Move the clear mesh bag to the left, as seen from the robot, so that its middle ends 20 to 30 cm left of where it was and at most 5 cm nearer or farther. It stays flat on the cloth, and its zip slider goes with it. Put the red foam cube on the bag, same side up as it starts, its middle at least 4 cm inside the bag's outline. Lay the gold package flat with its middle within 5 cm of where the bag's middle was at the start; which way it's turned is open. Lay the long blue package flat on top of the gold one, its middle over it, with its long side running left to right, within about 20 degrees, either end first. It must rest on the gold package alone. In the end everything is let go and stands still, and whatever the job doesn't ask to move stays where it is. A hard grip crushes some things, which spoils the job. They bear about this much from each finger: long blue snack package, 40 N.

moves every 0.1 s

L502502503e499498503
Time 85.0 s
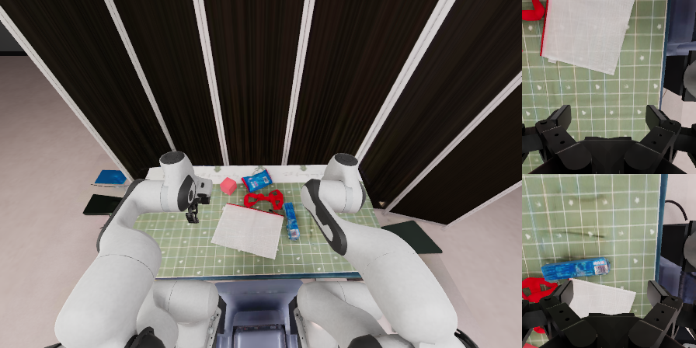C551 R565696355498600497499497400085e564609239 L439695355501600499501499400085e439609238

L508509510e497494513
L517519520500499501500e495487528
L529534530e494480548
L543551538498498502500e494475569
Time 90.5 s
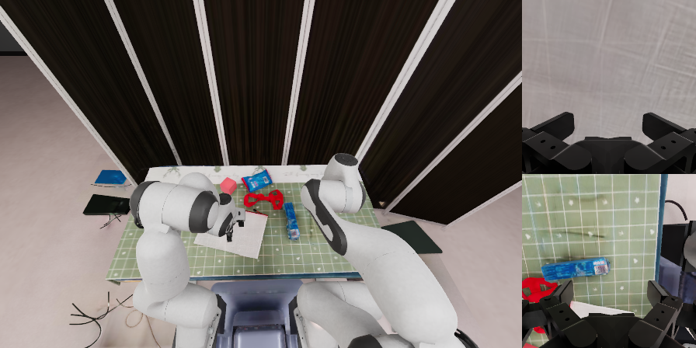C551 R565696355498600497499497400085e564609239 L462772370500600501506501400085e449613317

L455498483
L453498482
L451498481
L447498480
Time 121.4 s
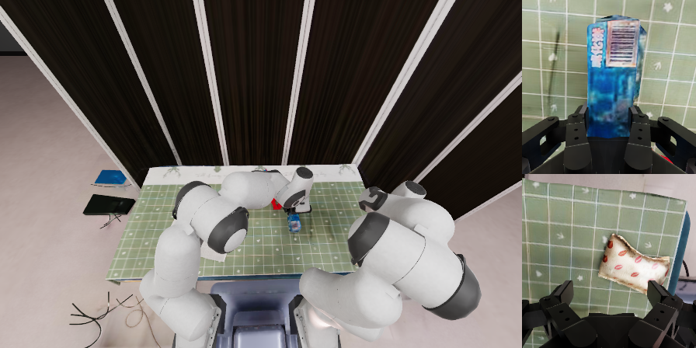C551 R639729355500600500513500401085e573601281 L547741381500600500401500489040e471618314

L501502501
L502504502
L502504502
L503504502
L503504503
L503504502
L503504502
L503503503
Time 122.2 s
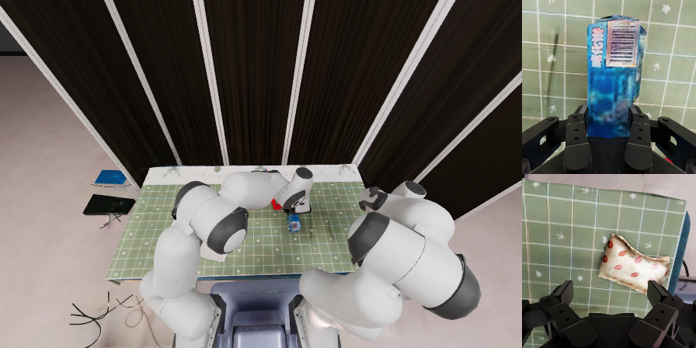C551 R639729355500600500513500401085e573601281 L547742380500600500401500489040e471618313

L503502503
L503501503
L503500504
L503500503
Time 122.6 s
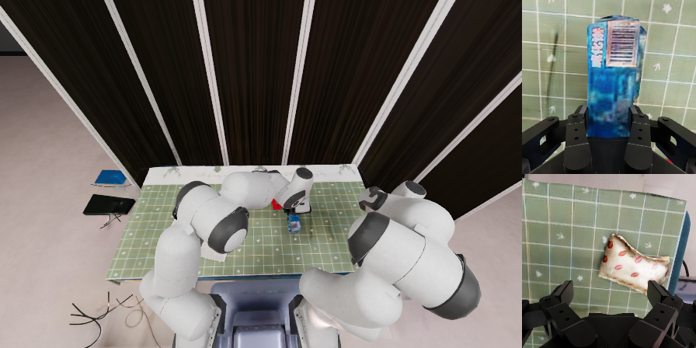C551 R639729355500600500513500401085e573601281 L547742381500600500401500489040e471618314

L502500502
L488499513500497500500e496500502
L452496540500488501500e484496506
L398491574500475501500e467491509
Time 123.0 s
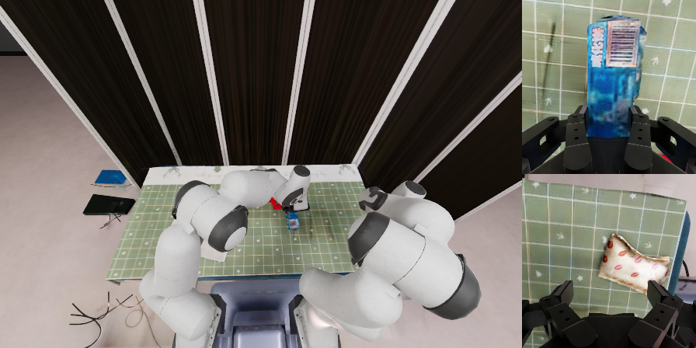C551 R639729355500600500513500401085e573601281 L542742387500600500401500483040e469618315

L406491564500478501500e469491507
L363484573500470501500e455486504
L403484540500479501500e466486496
L365478539500470500500e456481490
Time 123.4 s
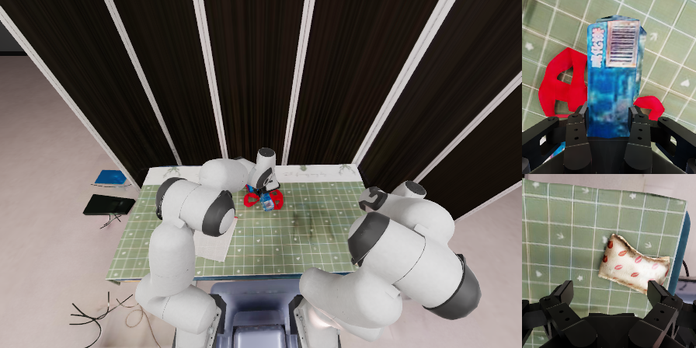C551 R639729355500600500513500401085e573601281 L505741411499600501410499456040e458618320

L330475530499462500500e448477483
L363478514499470500500e458479481
L349477502499468500500e456478476
L368478486499470499500e462480473
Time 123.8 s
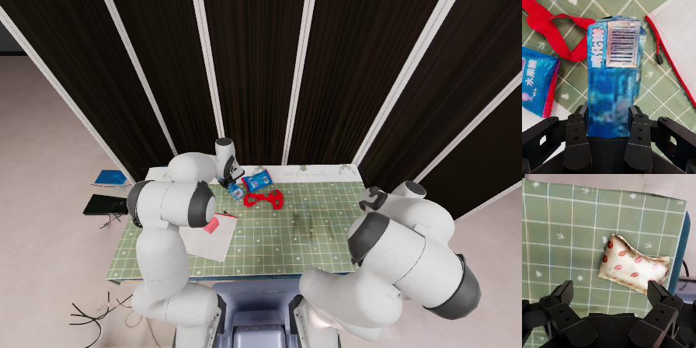C551 R639729355500600500513500401085e573601281 L457737422499600501431500428040e445614319

L399481479499475498500e471482474
L441485477499484498500e483486477
L480489478499493499500
L506492481
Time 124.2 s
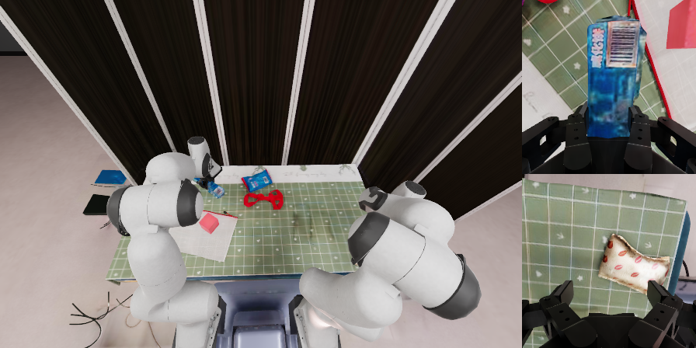C551 R639729355500600500513500401085e573601281 L434734420499600501444500417040e439612316

L513494483
L511494485
L506494485
L503493486
